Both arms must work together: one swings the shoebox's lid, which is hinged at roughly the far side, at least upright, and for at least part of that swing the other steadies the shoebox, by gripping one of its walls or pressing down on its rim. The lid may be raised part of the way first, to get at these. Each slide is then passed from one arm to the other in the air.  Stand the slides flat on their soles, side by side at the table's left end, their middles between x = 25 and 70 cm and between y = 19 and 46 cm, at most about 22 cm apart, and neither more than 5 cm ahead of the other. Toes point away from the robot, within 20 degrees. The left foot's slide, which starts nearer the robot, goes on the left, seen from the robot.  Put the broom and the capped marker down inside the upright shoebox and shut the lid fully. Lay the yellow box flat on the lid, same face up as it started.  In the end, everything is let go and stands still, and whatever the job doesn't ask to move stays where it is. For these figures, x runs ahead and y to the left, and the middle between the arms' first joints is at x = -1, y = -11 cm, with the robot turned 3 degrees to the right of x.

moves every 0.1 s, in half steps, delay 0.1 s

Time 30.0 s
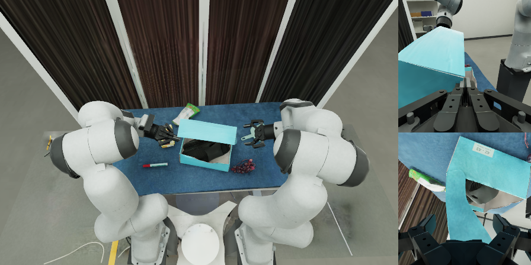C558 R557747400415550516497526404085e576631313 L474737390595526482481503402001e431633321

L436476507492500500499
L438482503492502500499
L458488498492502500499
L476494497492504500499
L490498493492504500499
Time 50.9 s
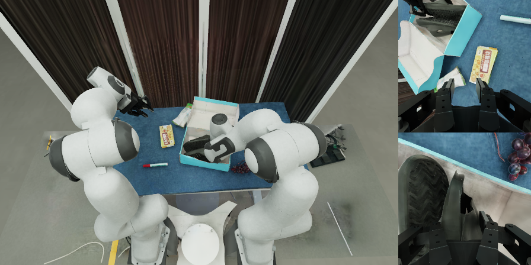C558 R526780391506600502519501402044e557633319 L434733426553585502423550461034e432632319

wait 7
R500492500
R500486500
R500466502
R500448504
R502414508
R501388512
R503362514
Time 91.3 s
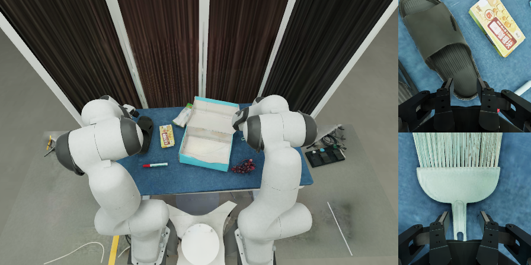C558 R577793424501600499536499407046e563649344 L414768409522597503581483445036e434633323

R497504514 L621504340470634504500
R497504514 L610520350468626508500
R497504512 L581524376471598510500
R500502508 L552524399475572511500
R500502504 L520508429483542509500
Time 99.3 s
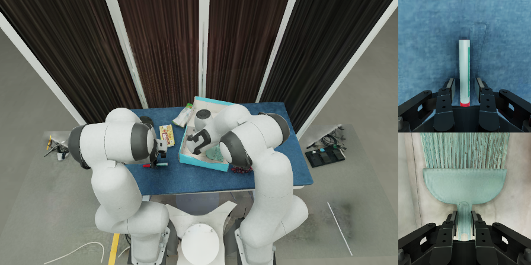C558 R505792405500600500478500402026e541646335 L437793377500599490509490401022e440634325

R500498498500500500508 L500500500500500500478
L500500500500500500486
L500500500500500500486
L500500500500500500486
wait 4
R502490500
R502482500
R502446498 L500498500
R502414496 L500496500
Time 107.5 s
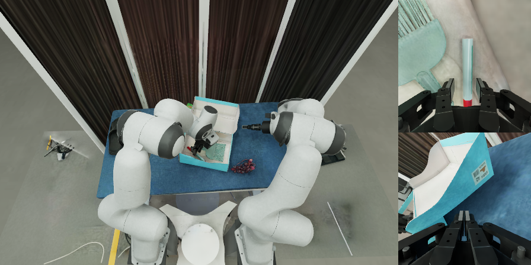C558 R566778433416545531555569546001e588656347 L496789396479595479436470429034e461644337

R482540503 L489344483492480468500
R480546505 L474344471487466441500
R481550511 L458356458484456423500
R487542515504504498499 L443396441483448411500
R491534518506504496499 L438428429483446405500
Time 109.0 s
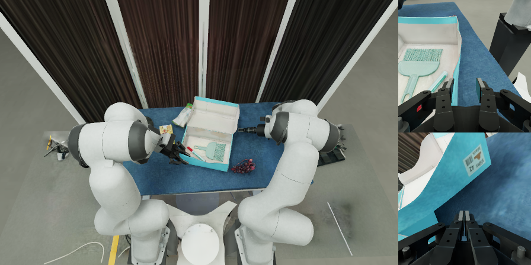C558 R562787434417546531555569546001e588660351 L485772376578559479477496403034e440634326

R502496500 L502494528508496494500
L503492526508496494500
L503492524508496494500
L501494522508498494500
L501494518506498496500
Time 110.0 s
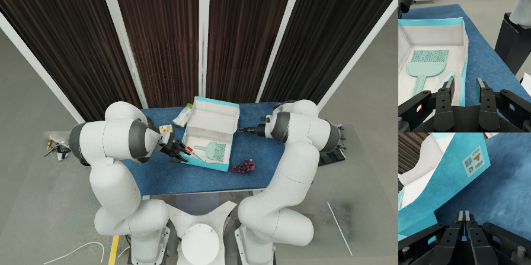C558 R562786434417545532555569546001e588660351 L485772380580557482478500402034e439635327

hold
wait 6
L502498498500500500466
R498500498 L502498498500500500466
R490502499 L500498498500500500470
R480504503 L500498498500500500480
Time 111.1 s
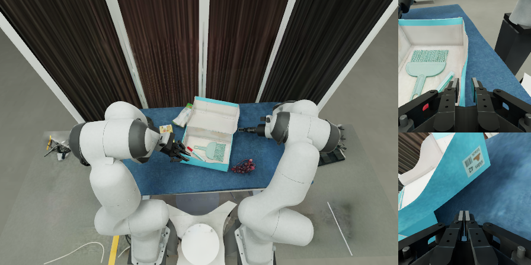C558 R562787434417545532555569546001e588660351 L485772379580557482478499402015e439635327

R462504506 L500498498500500500490
R449506511
R443506513
R443506513
R457498514
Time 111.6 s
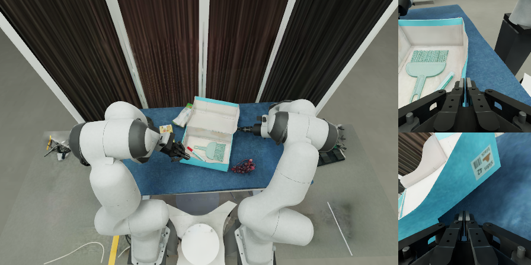C558 R554786435416544532554570546001e586660351 L485772379580557482478500402003e439635327

R473488515
R491464526496500496499
R504442538494500498499
R507410552488502499499
R509386563484500499499
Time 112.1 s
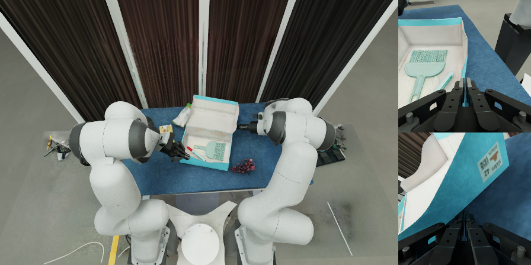C558 R551783438416544532555570546001e584658350 L485772380580557482478500402003e439635327

R503362552482500499499
R498350538482498499499 L502500496
R489346509480498499499 L502500494
R485346487480498499499 L502500494
R480356459478498497499 L502500494
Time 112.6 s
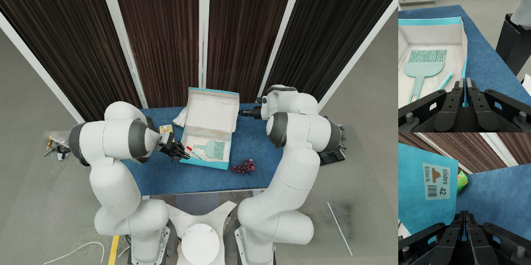C558 R553757447417548530556574538001e580648341 L485772380580557483479500402003e439635327

R474364432478498497499 L502500494
R467384402478498495499 L502502494
R464398382478500493499 L502502494
R459420362478500493499 L502502494
R456436347478500491499 L502502494
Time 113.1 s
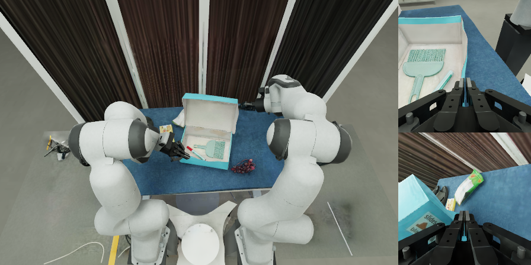C558 R550739437419552526558575531001e575637327 L485772380580557482479500402003e439635327

R456458345478502491499 L502502496
R456474347481502489499 L502502496
R465488376483502489499
R475496403487502489499
R483498439490502491499
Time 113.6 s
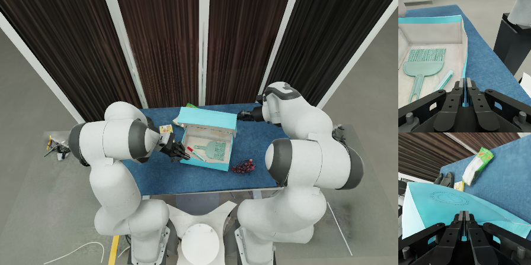C558 R544732413421558522562576522001e569628306 L485772379580557481477500403003e439635327

R488498463492500494499 L500502504
R491498479494500496499 L500502504
R493498488494498496499 L500502506
R494500492494498496499 L497500510
R496500492496500496499 L495500512
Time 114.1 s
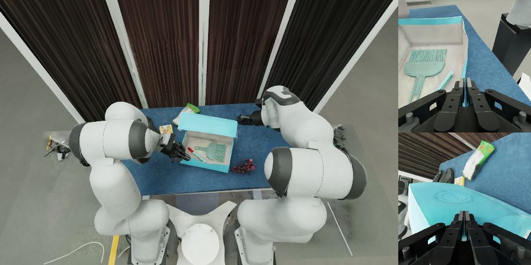C558 R543732410422559521562575521001e567627301 L486772378580557480476499403003e439635327

R498500494 L495500512
L495500512
L495500512
L495500510
L495500510
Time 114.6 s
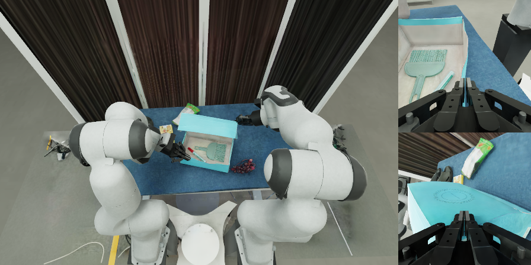C558 R542732409423560521564575520001e567627300 L486772378580557481477499403003e439635327

L496502508
L496502508
L496502508
L496502506
L498502506
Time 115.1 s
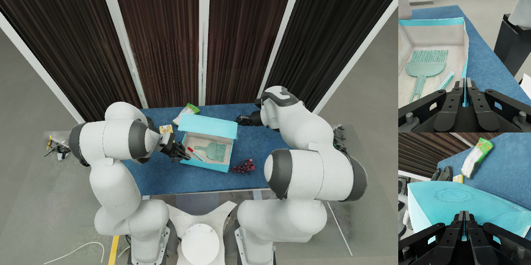C558 R542732409423560521564575520001e567627300 L485772379580557482478500402003e439635327

hold
hold
hold
L500502502500500500540
L500502502500500500540
L500502500500502500540
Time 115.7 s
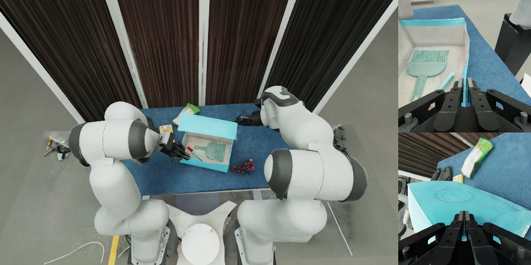C558 R542732409423560521564575520001e567627300 L485772380580557483479500402016e439635327

L502502494500504500540
L505502488500504500540
L505502488500504500540
L505500488500504500540
L505500490500504500532
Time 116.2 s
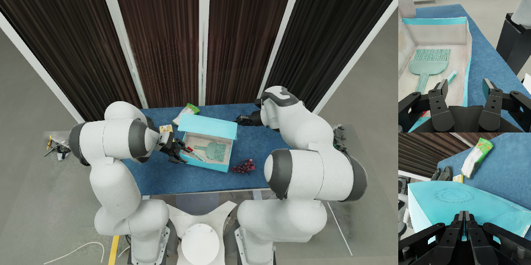C558 R542732409423560521564575520001e567627300 L485772381580557483479499402062e439635328

L505498490500504500523
L502498492500504500513
L500498492
L498498494
L498498496
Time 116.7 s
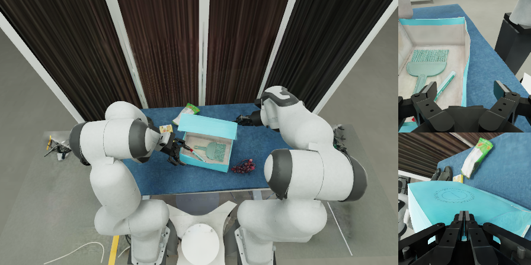C558 R542732409423560521564575520001e567627300 L485772380580557481478499403085e439635328

L498498496
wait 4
L494492502
L488486503
L466464508
L441444515
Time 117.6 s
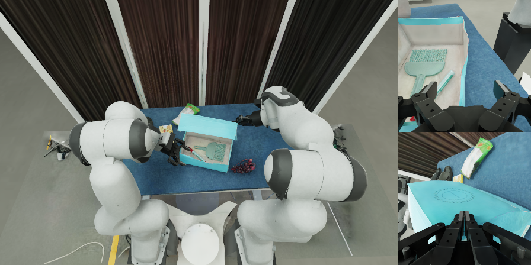C558 R542732409423560521564574520001e567627300 L484772379579558480476499403085e439634326

L416424532504498500500
L399414547506498500500
R497504488498500498499 L402436581520510509500
R495508474496500498499 L408464607533522518500
R489522441492502494499 L425498634552544533500
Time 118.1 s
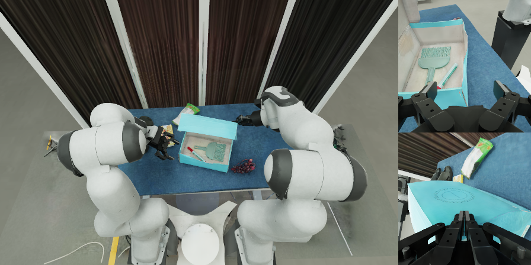C558 R542732408423560521564575520001e567627298 L467761387576562482472507404085e436632321

R483536411489504489499 L438522651566560544500
R476556385485506485499 L446538655573576556500
R471572372483508481499 L456542652573588564500
R471588374481510477499 L462552640566596570500
R474598384481510477499 L467560630560600571500
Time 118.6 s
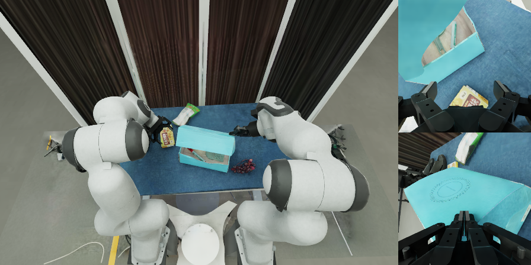C558 R539743392428567517569571514001e565626292 L454764410540591487426523437085e438634325

R477604405483512479499 L472570611545588564500
R482608423485512481499 L477576593533576558500
R487600445487512483499 L484564567520550539500
R490592461489508485499 L487548551513528525500
R495578478493506490499 L492528538507512510500
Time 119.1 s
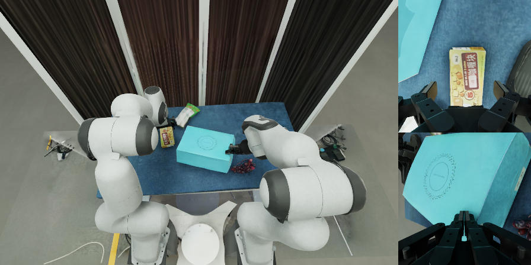C558 R536759379436576514577564505001e563626290 L450773422504600497402503480085e443637332

R497568488494504494499 L494514532506504506500
R498554494494504496499 L497508528506500502500
R498542496 L499506526
R498528502 L503508524
R496518506 L503508522
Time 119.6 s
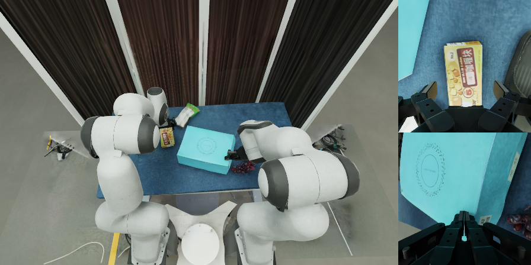C558 R535767376439578513579561501001e563627297 L449775424500600498401500484085e443639334

R496518506 L503508518
R496518506 L501508514
R496518506 L502506508
R496518506 L500502504
R496518506
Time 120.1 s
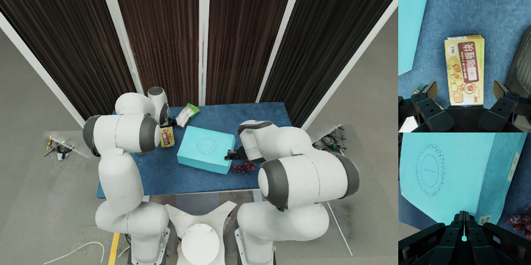C558 R535767376439578513579561501001e563627297 L449776427500600500401500484085e444640336

R496518506
R496518506
R496518506 L500498496
R496518506 L500498496
R496518506 L500498496
R496518504 L500498496
R496518506 L500498496
R496518504 L500498496
R500508504 L500508494
R504500504 L500518494
R522476507 L500544492500498500500
R540454508 L499570490
R576430510 L501586490
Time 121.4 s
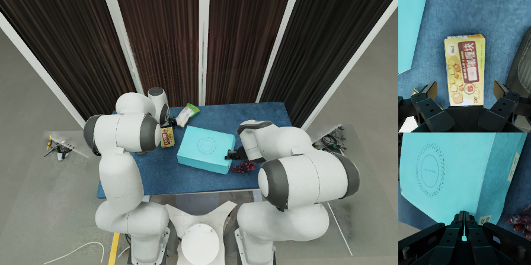C558 R537767377440579513580560502001e563626295 L449779426500600500401500483085e444641338

R602412509 L500592492498498500500
R626406509 L500578496
R638406507 L502562500
R634414503 L502542506
R624422503 L501528510
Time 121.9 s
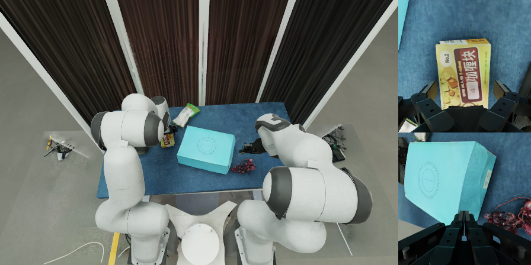C558 R556754380441579514580559503001e564626287 L449792424500600499402499482085e445646344

R594440499494502504499 L503518512
R566454498494500502499 L503512512
R534472494494500502499 L503510510
R515484491492500502499 L501508510
R505490488492500504499 L502508508
